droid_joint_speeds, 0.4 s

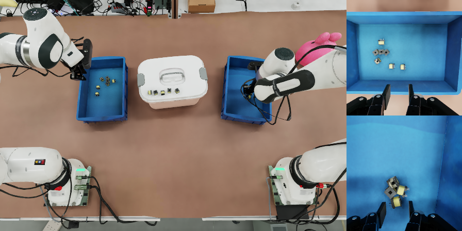R joints 5 6 13 -153 -2 160 24, 392 -388 44, 0 0 -100, -5 -100 0, 41. L joints 0 -16 -12 -146 -4 130 77, 418 439 212, -1 0 -100, -100 -6 1, 34. Camera -87 23 1040, 35 0 -94, 0 -100 -1

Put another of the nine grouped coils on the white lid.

[0.00, 0.10, -0.02, 0.01, -0.08, 0.09, 0.06, 0.55, 0.00, 0.00, 0.00, 0.00, 0.00, 0.00, 0.00, 0.63]
